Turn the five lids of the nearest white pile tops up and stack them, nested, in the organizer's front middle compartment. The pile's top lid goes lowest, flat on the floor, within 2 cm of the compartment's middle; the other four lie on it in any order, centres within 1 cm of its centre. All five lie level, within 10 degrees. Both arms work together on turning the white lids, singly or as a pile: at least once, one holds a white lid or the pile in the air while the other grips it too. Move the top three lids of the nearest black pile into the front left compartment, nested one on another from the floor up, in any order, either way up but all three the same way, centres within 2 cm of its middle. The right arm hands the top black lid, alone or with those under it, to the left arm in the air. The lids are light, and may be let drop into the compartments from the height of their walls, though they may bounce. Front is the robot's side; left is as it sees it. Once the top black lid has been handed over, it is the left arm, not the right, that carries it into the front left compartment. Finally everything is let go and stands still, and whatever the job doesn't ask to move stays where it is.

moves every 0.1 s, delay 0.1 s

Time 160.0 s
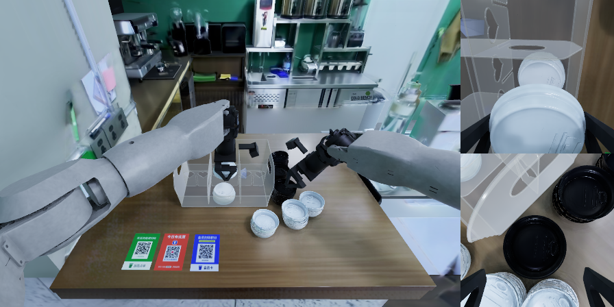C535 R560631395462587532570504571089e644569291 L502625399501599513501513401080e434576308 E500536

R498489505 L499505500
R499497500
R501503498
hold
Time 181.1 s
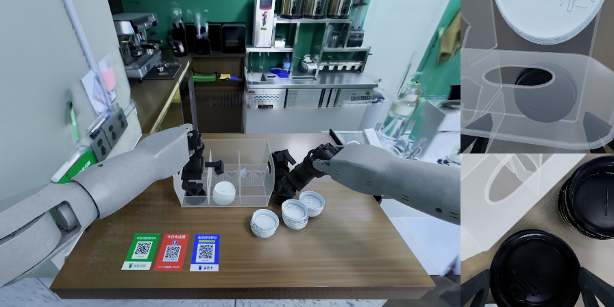C536 R549644401463587533570503571080e631574297 L468644403499599513502513401085e415584302 E500536

R500498500500500500495
R501492502500500500506 L500494501
R502484504 L500490502
R503466503500500502500 L500477501500500498500
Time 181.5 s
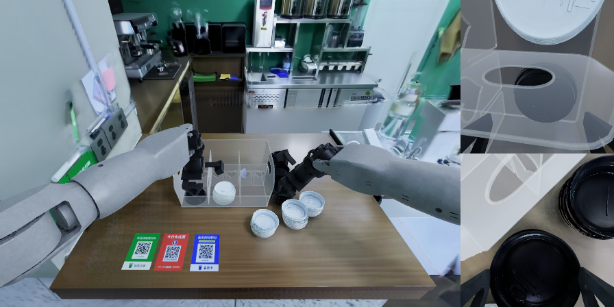C536 R548644401463587533570503572080e631574297 L468644403499599512502512401085e415584302 E500536

R505451502499500504500 L500466498500500497500
R509439504499501511500 L500453498503501491500
R510439504498501516500 L496445499505501485500
R505456498496501519500 L494451495505501482500
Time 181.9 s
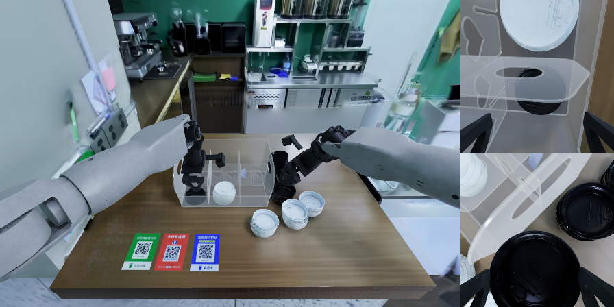C536 R550626402453583531569512572080e634569295 L472633401509599512501512401085e411581301 E500536

R498468495496501519500 L496463489504501482500
R484482487496501518500 L504477481503501483506
R475492481495500516500 L510487474503502484506
R475497481496499512500e504501496 L509496477501502488500
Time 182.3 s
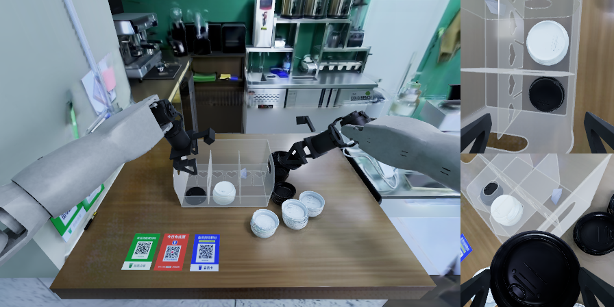C536 R547611400433569528564534569080e639568292 L473615398535591520504520402088e401582294 E500536

R475496483497499511500e503498497 L508496478501501490500
R473492482498500511500 L509491480502501489500
R470483483499500513500 L512486477503502487500
R480491486498500509500 L503493485502500493500
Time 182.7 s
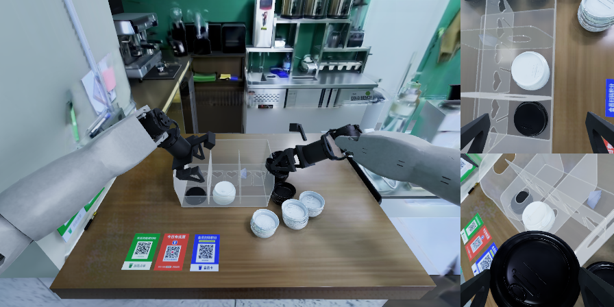C536 R535611392422558524556547568080e640571290 L479613389551583521504522402089e395587287 E500536

R480496486497500509500 L503496485501500493500
R475498482497500511500 L508491483502501489500
R471496478497500513500 L511490479502502487500
R470495478496499514500 L508493479502502486500
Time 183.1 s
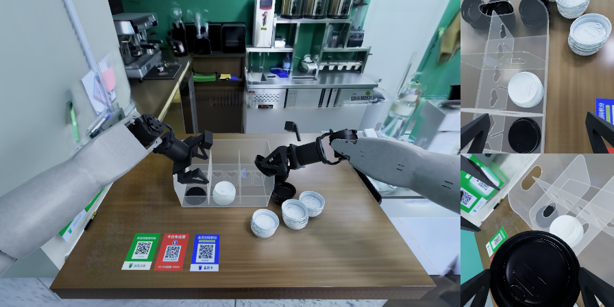C536 R525607386414546523548557567080e640574289 L483609383563574523506524403089e392592281 E500536

R469492479496499516500 L508492480503502485500e493521477
R476495484497500512500 L506495483502501488500e496518481
R473496481496499514500 L508497483502502487500
R471492481496499518500 L510494481503502483500
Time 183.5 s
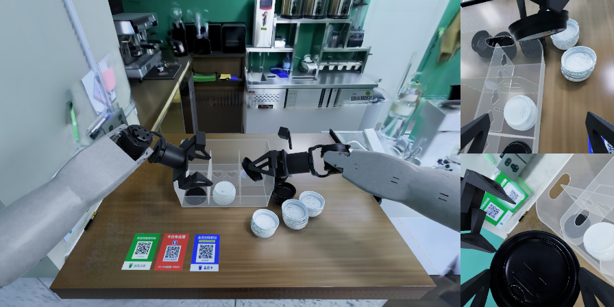C536 R515604380407529522536568564080e639580288 L487604376577559524509527404089e389599273 E500536

R471493481495499521500 L509493482503502481500
R473497481494499520500 L506496483503502481500
R478498485494500520500 L505497487503502481500
R482498487495500520500e487532493 L504497489503503481500
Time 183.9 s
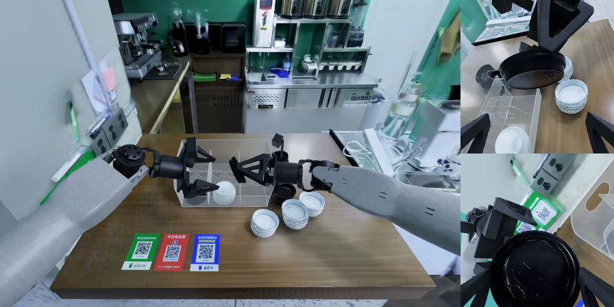C536 R505600374402503520515579559080e636589287 L491601370591534524514529405089e389607265 E500536

R486497490495500520500e485534492 L503497493504503481500
R489500492495499520500 L503497496504502481500
R492504494495499514500 L503500500502501486500
R496505498496500509500 L506501501501501490500
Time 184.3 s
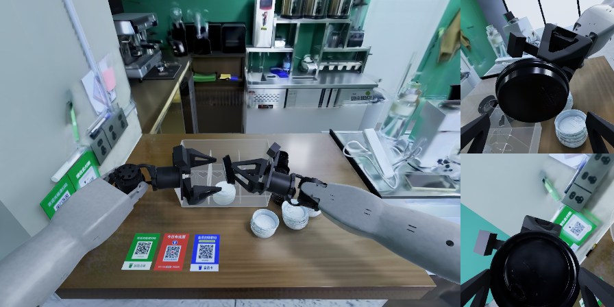C536 R500597369405476519490583555080e631600284 L493599367597507521518531407089e392615260 E500536

R499500499498501505500e494514494 L507499502501500495500e512511501
R502498502e496511494 L506496503
L506496503
R499502498 L506498502
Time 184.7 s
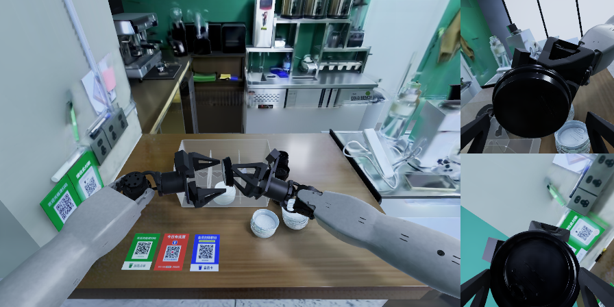C536 R500598369407470522485584553080e628605282 L496600367598500521520530407089e396619259 E500536

L506497503
L505496503
L502496503
Re497504498 L500498502
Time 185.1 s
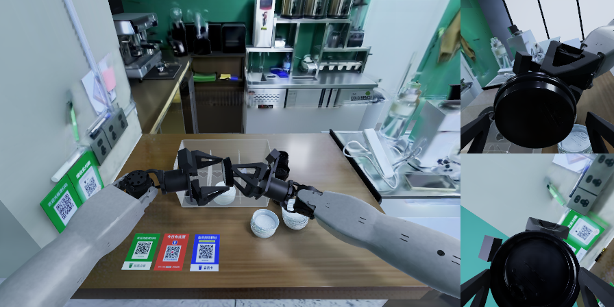C536 R500598369407470521485584552080e628606282 L497598368598499521520531407089e397620260 E500536

Re497504498
hold
hold
hold
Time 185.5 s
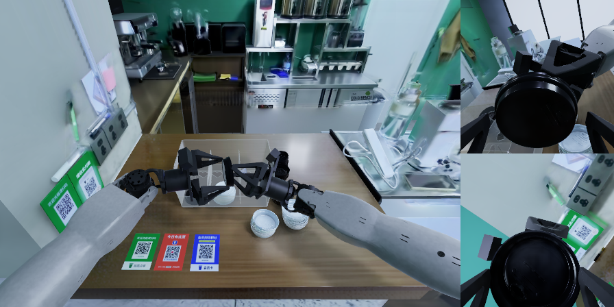C536 R500598369407471521486584553080e628606282 L497598368598500521520531407089e397620261 E500536

R500498501
hold
hold
R500498500
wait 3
L502499500
L503498501
L507498501
L510498502
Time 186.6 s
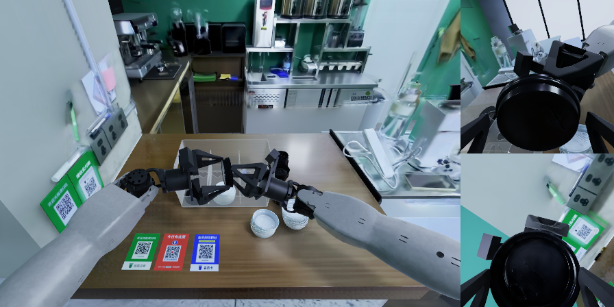C536 R499598369407471521486584553080e628606282 L498598368598500521520531407089e397620261 E500536

L510498502
L508498501
Re497504498 L504498501500500500495
Re497504498 L501498501500500500495
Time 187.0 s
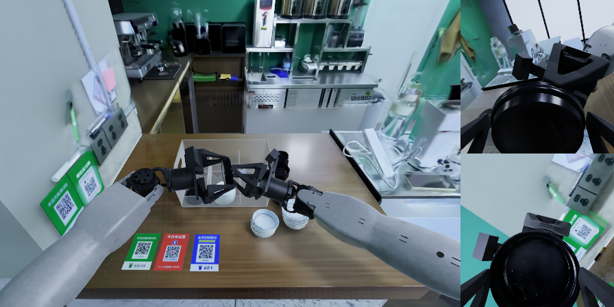C536 R499598369407471521486584553080e628607282 L501598369598500521520531407089e399620262 E500536

L500498500500500500492
L501499499500501500492
R500498500 L501499499500501500492
R500498501 L501498500500500499492
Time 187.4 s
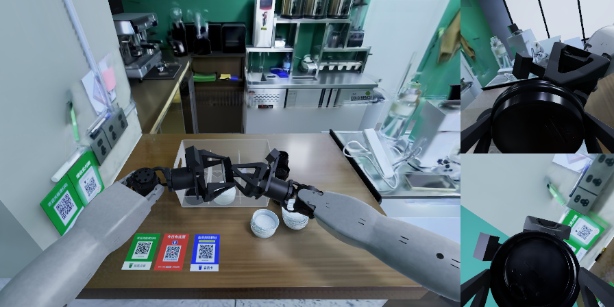C536 R500598369407470521485584553080e627608281 L501598369598500521520531407080e399620263 E500536

L501499500500500499495
L500499499500500500495
R499499499500499500514 L500498500500500500506
R499499499500499500510
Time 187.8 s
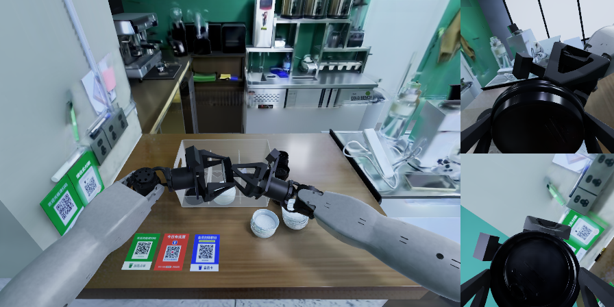C536 R499598369407471521485584553081e627608281 L501598369598500521520531407080e399620263 E500536

R500499500501500500507
R502499501
R502499501
R502499501
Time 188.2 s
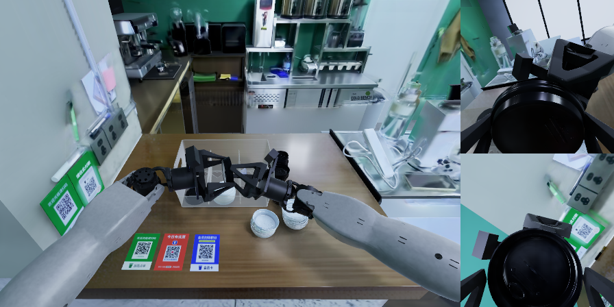C536 R499598369407471520485584553089e627608281 L501598369598500521520531407080e399620263 E500536

R504499501 L497499499
R507499502 L494499498
R511499503 L490499499
R513499504 L487500499
R514499505501500494500 L486501504498499506500
R514499506502500489500e510490498 L485500510497499511500
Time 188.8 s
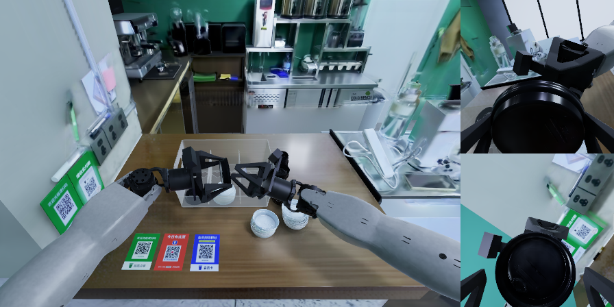C536 R502599370406472520486584553089e629607281 L499599369598501521520530407080e398619263 E500536

R523502511504500484500e514485498 L480498518498498516500
R531502516505500483500 L476493526498497518500
R522501512503500488500 L482494519499498512500
R523504513503501490500 L483493518500498509500
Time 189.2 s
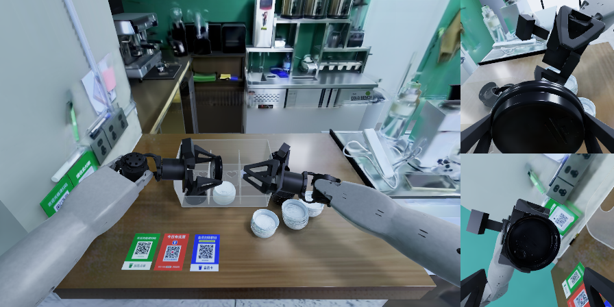C536 R511602373402490519503583556089e634602280 L492599375595522523516530406080e394612267 E500536

R525511512503500488500 L483501518498499512500
R529516514503500486500 L480506521496498514500
R533515518503501487500 L479501524498497513500
R532517517503501487500 L479499523499498513500
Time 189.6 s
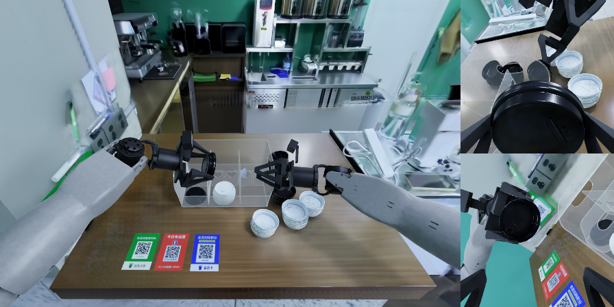C536 R520608378402507519517579559089e637597280 L486603381590539522512528405080e394605273 E500536

R530514516503500487500 L478500524498498513500
R519507511502500492500e502495501 L485499516499498508500
R520508512503500491500e501495501 L486503515498498509500
R523515512503500488500 L484511516497499513500
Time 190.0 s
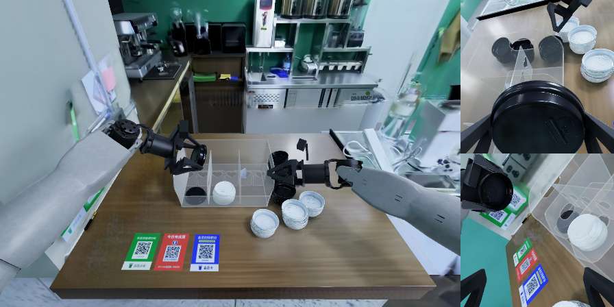C536 R531613384404521521529572563089e639593281 L478602390582552524510528405080e394599279 E500536

R524519512502500487500 L483513519497498514500
R526516513503500485500 L485504520498498514500
R528517515504500482500 L485508518497498516500
R520505513504501488500 L489502515499498511500e508490513
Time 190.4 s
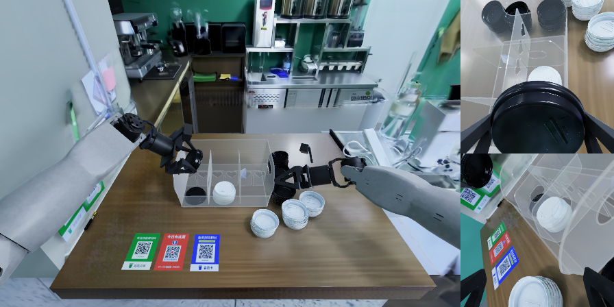C536 R539625388411540520543563565089e640591282 L472610396569569522507525403080e396594284 E500536

R518502512504501488500 L493506510498498512500
R520511510504500483500 L493516507496498517500
R520513510505500480500 L494518506495498520500
R518509511505500481500 L499507505497498519500
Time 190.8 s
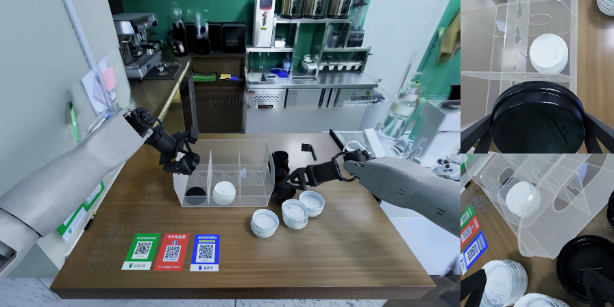C536 R547630392421557523555548568089e640586284 L467617399551584520504521402080e399589289 E500536

R512505508505500481500e500479509 L501504504497498519500
R509503506505500480500e499478510 L500504503497498519500
R504498505505499480500 L500505503497498520500
R498494504505499481500 L501504503496498520500
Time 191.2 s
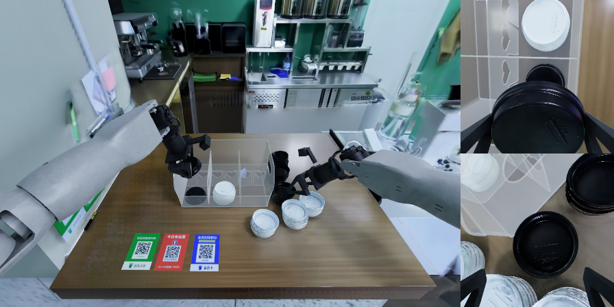C536 R555637395442576528568526569089e640580287 L467622400524596516502516401080e404583296 E500536

R493499504505499483500 L502503503497498517500
R490505502504498485500 L502500505499498513500
R493504501502498491500e493484511 L501499503499499507500
R493503500500499496500e495484509 L499501502499499503500
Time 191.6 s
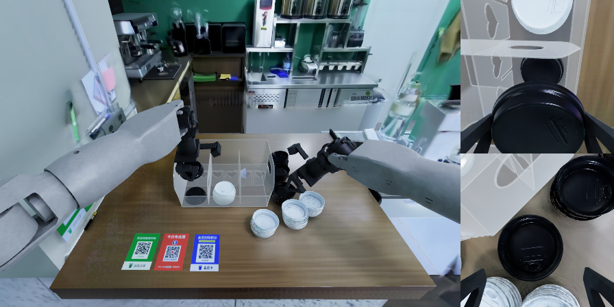C536 R554637397460585534571505571089e637577291 L468625400502599512501512401080e410578301 E500536

R495500504 L497502501e499491502
R496494509 L497504501e497491501
R495498506 L498501502
R496502502501499499500 L497499503
